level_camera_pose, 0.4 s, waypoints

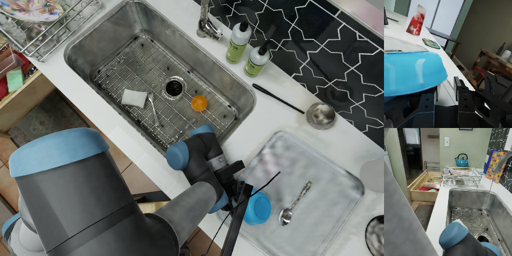R 148 771 -108, 41 14 -90, -82 -37 -43, 22. Camera 1055, 0 98 22, 100 0 0
R537693223541514410418463457022

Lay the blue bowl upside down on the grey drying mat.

R534694225539527412417469453022
